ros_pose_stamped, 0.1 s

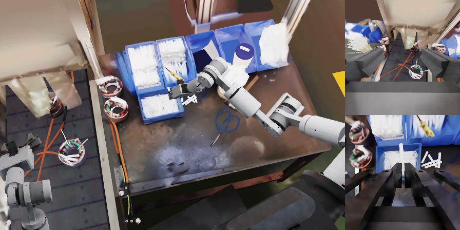R 707 -137 154, 39 17 -91, -18 -95 -25, 4. L 700 478 388, 76 0 -65, -3 -100 -3, 74. Base. Camera 108 181 1506, 35 -18 -92, -46 -89 0
right_pose: {position: {x: 0.7069, y: -0.1369, z: 0.1542}, orientation: {x: -0.969, y: 0.116, z: -0.188, w: 0.108}}
right_gripper: {position: 0.0045}
left_pose: {position: {x: 0.6996, y: 0.4776, z: 0.3875}, orientation: {x: -0.907, y: 0.019, z: -0.420, w: 0.008}}
left_gripper: {position: 0.0742}
base: {forward: 0.0000, left: 0.0000, turn_left: 0.000}

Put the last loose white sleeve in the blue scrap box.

right_pose: {position: {x: 0.7072, y: -0.1316, z: 0.1433}, orientation: {x: -0.969, y: 0.116, z: -0.187, w: 0.109}}
right_gripper: {position: 0.0007}
